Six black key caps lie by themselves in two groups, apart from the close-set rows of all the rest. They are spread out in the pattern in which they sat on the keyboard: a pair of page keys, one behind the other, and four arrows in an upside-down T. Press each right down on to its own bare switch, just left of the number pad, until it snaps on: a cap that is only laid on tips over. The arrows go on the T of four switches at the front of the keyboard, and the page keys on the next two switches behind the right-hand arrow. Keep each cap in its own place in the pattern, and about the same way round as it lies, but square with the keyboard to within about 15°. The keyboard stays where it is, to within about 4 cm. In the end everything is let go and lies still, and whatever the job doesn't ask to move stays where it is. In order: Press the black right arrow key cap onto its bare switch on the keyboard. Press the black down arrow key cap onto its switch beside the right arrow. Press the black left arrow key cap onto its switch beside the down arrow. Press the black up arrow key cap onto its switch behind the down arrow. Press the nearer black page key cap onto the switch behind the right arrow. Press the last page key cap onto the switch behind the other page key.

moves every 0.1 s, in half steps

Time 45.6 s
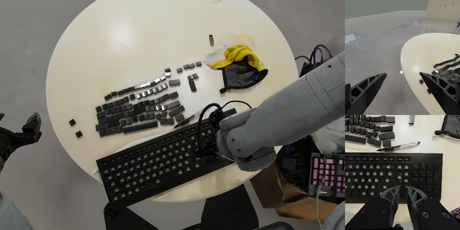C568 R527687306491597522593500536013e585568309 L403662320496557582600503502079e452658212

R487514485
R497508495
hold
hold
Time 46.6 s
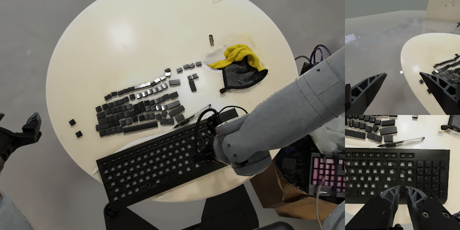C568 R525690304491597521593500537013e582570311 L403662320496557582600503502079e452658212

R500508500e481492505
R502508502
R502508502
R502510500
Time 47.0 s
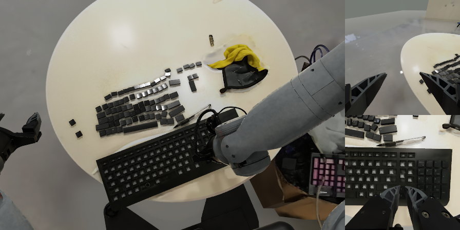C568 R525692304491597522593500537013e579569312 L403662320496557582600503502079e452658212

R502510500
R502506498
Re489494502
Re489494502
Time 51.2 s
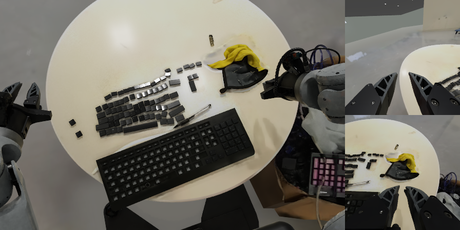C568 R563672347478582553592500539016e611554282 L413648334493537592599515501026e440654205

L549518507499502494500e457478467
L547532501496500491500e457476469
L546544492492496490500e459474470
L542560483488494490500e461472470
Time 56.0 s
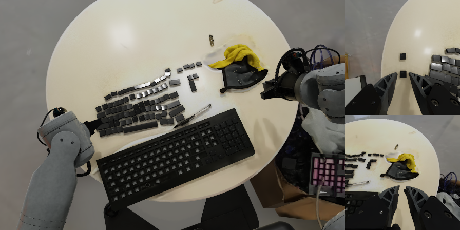C568 R563672347478582553592500539016e611554282 L430696318476590536583500556026e428650220

L500500500500500500481
L500500500500500500490
L500500500500500500495
L500500500500500500495
L500500500500500500495
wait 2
L502488498
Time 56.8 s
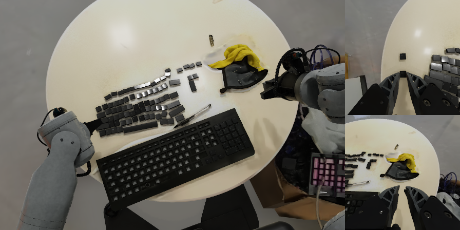C568 R563672347478582553592500539016e611554282 L430696318476591535583500556013e427649220

L506476499
L535458500502504500490e454468520
L561450499502506500490e397418548
L586452496503510505490
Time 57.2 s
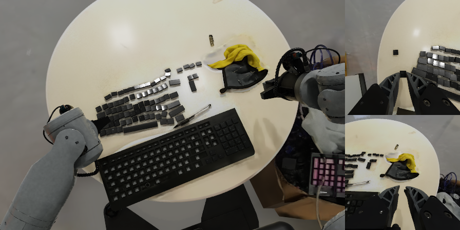C568 R563672347478582553592500539016e611554282 L439689317478591536583498556013e417640227

L603458495503512507490
L622470492501512504490e457384628
L617476496503512507490e492388639
L619482496505514507490
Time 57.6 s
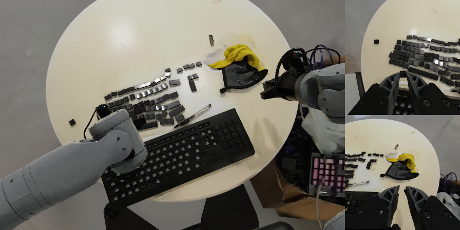C568 R563672347478582553592500539016e611554282 L463684315479590538586498551013e411619250

L619486494505512507490
L622492491501510504490e577428620
L619494496503510505490
L618498498505510505490
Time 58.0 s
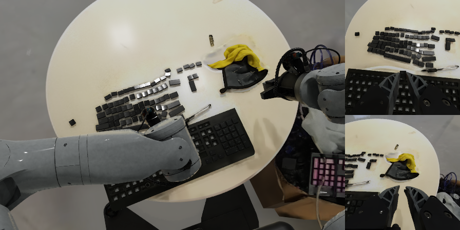C568 R563672347478582553592500539016e611554282 L485682314480589540588499547013e423608270

L622504492503510505490e616464575
L619506494504510503490
L621508496504508503490
L607512492502506502490e611490529
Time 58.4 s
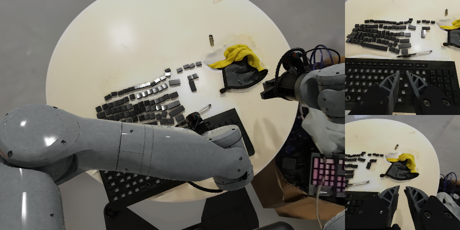C568 R563672347478582553592500539016e611554282 L513684312481588543591500541013e449604283

L593514493502506502490
L565514498
L554518496500504500490
L533518496e542482506
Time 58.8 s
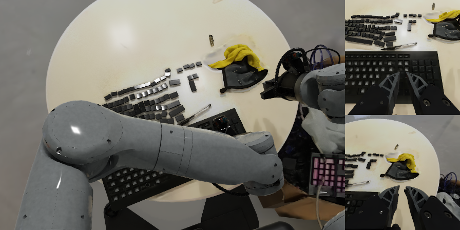C568 R563672347478582553592500539016e611554282 L526687311482588544592500538013e463604285

L521516498e533470506
L503504507
hold
hold
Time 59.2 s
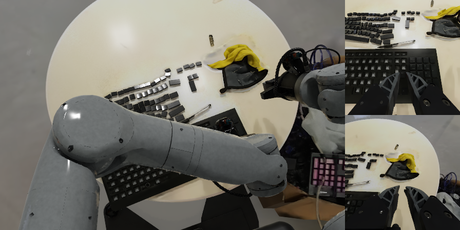C568 R563672347478582553592500539016e611554282 L527688311482588544592500538013e466601285

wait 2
L504504499
L507508497
L505510497
L502510498e516480503
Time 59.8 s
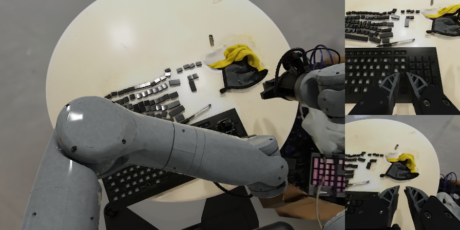C568 R563672347478582553592500539016e611554282 L528689311482588544593500538013e467602285

L502510500e518474503
L499506508
L497508504
L500508500
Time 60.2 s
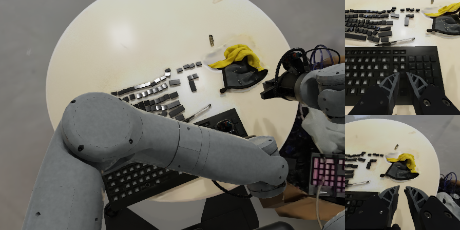C568 R563672347478582553592500539016e611554282 L528691311482588545593500538013e469599286

L500508500
L500506498e508492501
L500504498e506490501
hold
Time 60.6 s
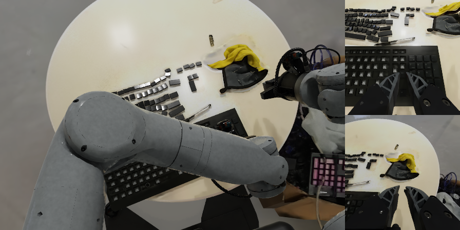C568 R563672347478582553592500539016e611554282 L528692311482588545592500538013e470598286

hold
hold
L500500498500500500514
L500498498
L500488498
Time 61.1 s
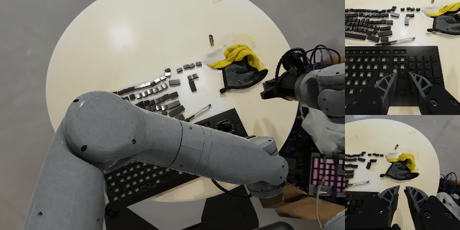C568 R563672347478582553592500539016e611554282 L528691311482588545592500538025e470597286

L501480496500502500490
L477474502498498500489
L450472505498496500494
L415472510498494498500
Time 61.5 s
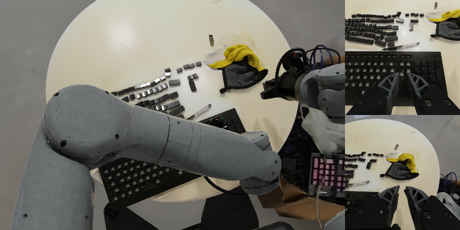C568 R563672347478582553592500539016e611554282 L523687311481588544592500539015e465594286

L395476509496492497500
L376480511496490499500e391458485
L372484510496492497500e389460475
L366488511496492499500
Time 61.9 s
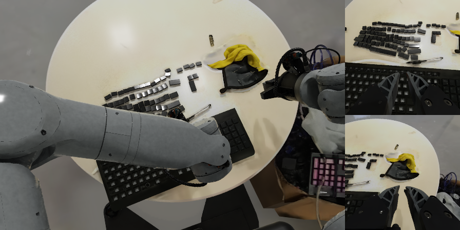C568 R563672347478582553592500539016e611554282 L496683314480589540589499545015e441586282

L364492511496490499500
L366494511496490497500
L366496511496490497500
L365500513496488499500e404500427
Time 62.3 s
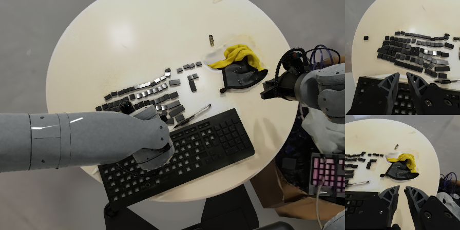C568 R563672347478582553592500539016e611554282 L473682316479591537586499551015e422582273

L365502513496488499500e413508422
L368508512496488497500
L367510515498488498500
L379512516498490500500
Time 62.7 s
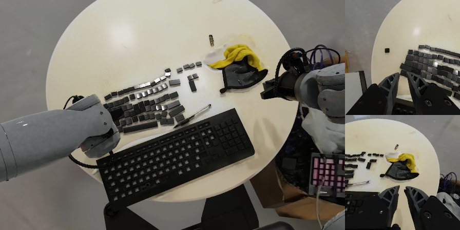C568 R563672347478582553592500539016e611554282 L443684320478592532582499557015e406583256

L395514515498492500500
L422516514498494500500e478520467
L437518512498494500500e486522477
L466518508
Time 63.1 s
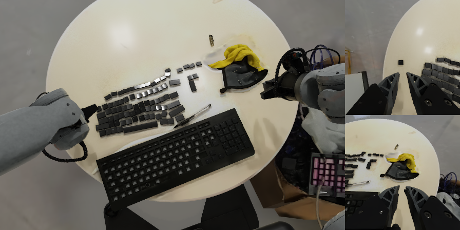C568 R563672347478582553592500539016e611554282 L429687322478593530580499560015e402585250

L478516506500496500500
L491510502
L496506499
hold
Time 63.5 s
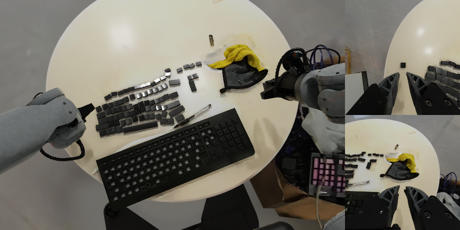C568 R563672347478582553592500539016e611554282 L427688323477593530579499562015e402586250

hold
L494516509500502502510
L486530518500502502510
L484534517498500500506
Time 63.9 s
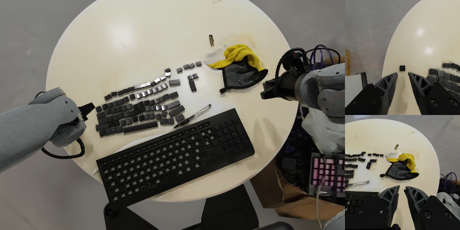C568 R563672347478582553592500539016e611554282 L426692325477592530579500561025e403587252

L485530513
L490522510
L495516505
L498508502
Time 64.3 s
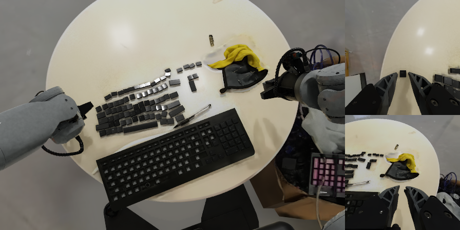C568 R563672347478582553592500539016e611554282 L424695327477593530579500561025e404589254

hold
hold
hold
L500502500500502500482
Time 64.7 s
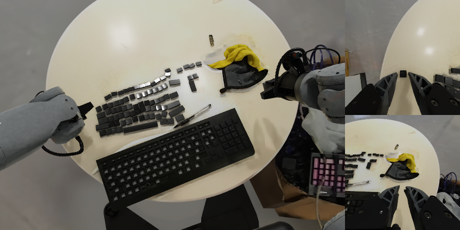C568 R563672347478582553592500539016e611554282 L424696327477593530579500561021e404589254

L500500500500500500482
L498500500500500500490
L498500500500500500495
L500500500500500500495
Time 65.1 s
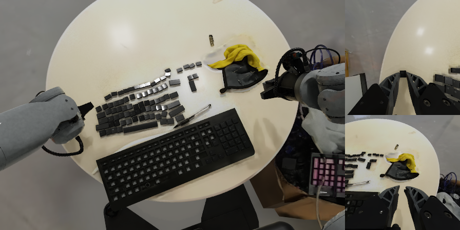C568 R563672347478582553592500539016e611554282 L424696327477593530579500561013e404589254

L500500500500500500494
hold
hold
L502488498
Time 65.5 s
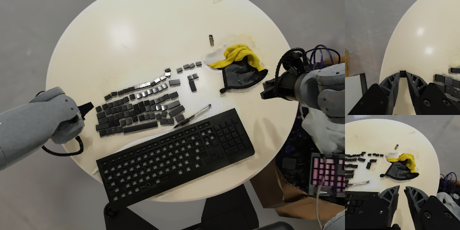C568 R563672347478582553592500539016e611554282 L424696327477593530579500561013e404589254

L506476499
L537460497500504500490
L566450494502506500490
L603452491504510501490
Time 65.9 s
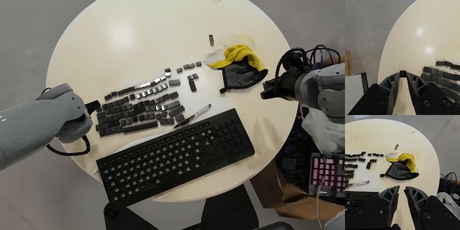C568 R563672347478582553592500539016e611554282 L432688326477592531581501559013e405587255

L624460489502510500490
L637472485502512498490e534516545
L635478487502512498490e540524548
L638488481500510498490
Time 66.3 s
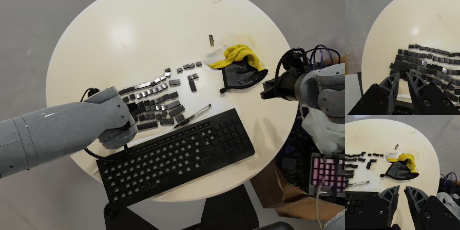C568 R563672347478582553592500539016e611554282 L454683324478592534584500554013e410588262

L638490483502510500490
L636494481502510500490
L636498481500510500490
L634502483500510500490
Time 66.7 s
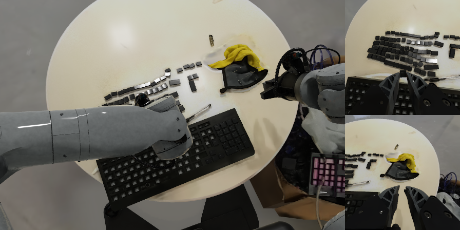C568 R563672347478582553592500539016e611554282 L485682320480591536588500548013e429591277

L631504484502510500490
L632506482502510500490
L631508484502508500490e617504536
L614512487502508500490e609498525
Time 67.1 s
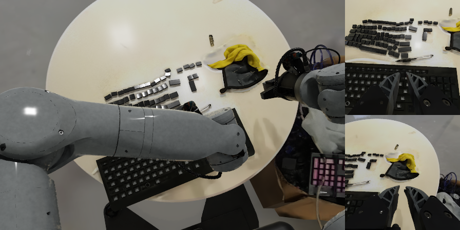C568 R563672347478582553592500539016e611554282 L511684316482591538591500542013e450594285

L593512491502508500490
L568514495
L556516492500502500490
L533516496e541502500
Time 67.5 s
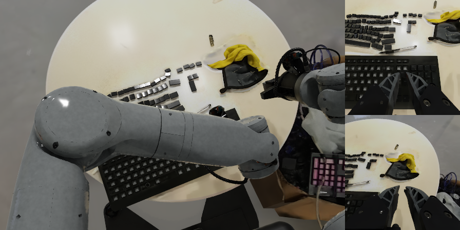C568 R563672347478582553592500539016e611554282 L525686315484590540592499539013e463596286

L517516497e526498501
L502508502
hold
hold
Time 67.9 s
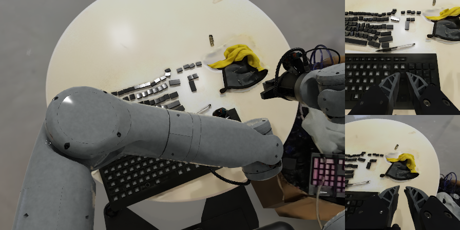C568 R563672347478582553592500539016e611554282 L526688315484590540592500539013e466596286

hold
L500504498
L502508498
L502510498
L500510498
L500510500
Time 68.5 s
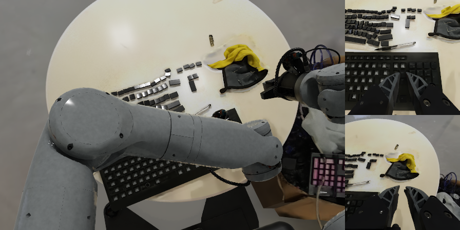C568 R563672347478582553592500539016e611554282 L526690315483590540592500539013e466597286

L500508500
L500508500
L500508500
L500510500
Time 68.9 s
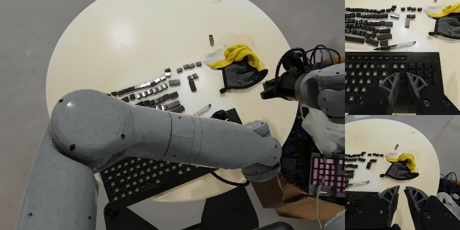C568 R563672347478582553592500539016e611554282 L526691315484590540592499539013e467597286

L498506498
hold
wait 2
L500500498500502502514
L500498498500502502509
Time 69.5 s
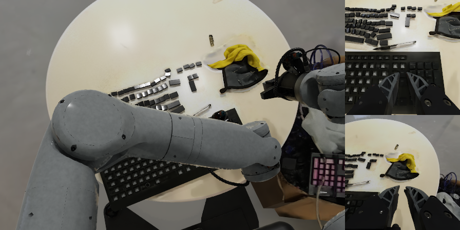C568 R563672347478582553592500539016e611554282 L526691315483590540592500539019e467597286

L500488498500500500506
L500480498
L501462482493500497500
L503448464485500493500
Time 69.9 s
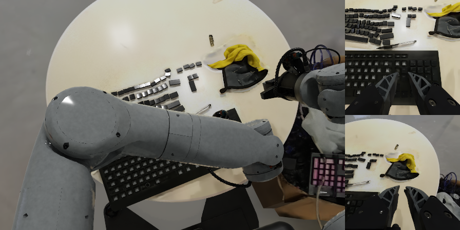C568 R563672347478582553592500539016e611554282 L526687312484592536592501539022e465595286

L506444446481502490500
L509448430480502490500
L508462438483502493500
L507472454487500493500
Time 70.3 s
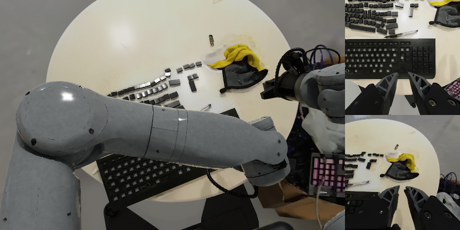C568 R563672347478582553592500539016e611554282 L527679301489596525592500538022e459592286

L503486476494500497500
L501494494
hold
hold
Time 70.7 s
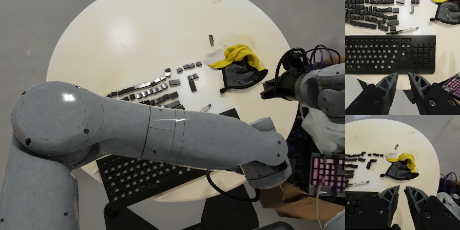C568 R563672347478582553592500539016e611554282 L528677298490597522592500538022e458592286

hold
hold
hold
hold
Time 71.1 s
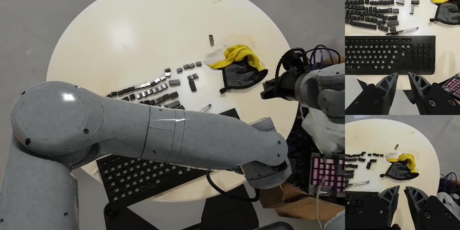C568 R563672347478582553592500539016e611554282 L527677298490597523592500538022e458592286

hold
hold
hold
hold
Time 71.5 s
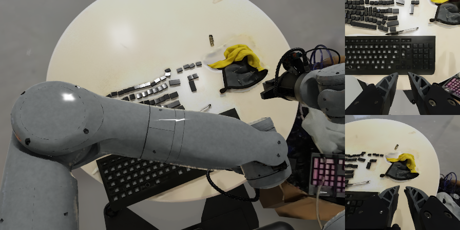C568 R563672347478582553592500539016e611554282 L527677298490597523592500538022e458592286

hold
hold
hold
hold
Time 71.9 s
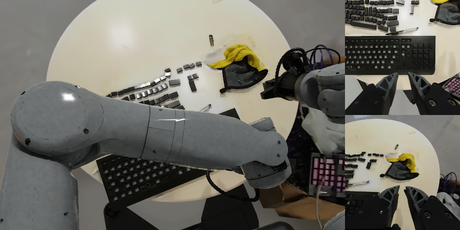C568 R563672347478582553592500539016e611554282 L527677298490597523592500538022e458592286

done
